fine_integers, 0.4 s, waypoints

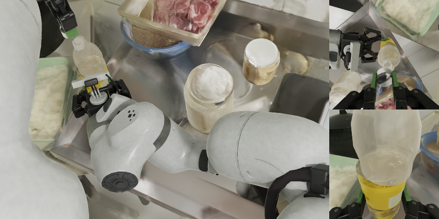R 394 462 79, 70 63 -32, 67 -74 1, 63. L 383 459 303, 0 0 -100, 57 82 0, 30. Camera -13 -6 891, 42 29 -86, 41 -91 -11
39444,46180,7891,-21083,-8228,-15184,6285,38261,45851,30317,9375,29958,7,2961

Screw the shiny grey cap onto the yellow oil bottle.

40230,46240,8599,-21028,-8054,-15341,3190,38249,45866,30317,9381,29963,14,866
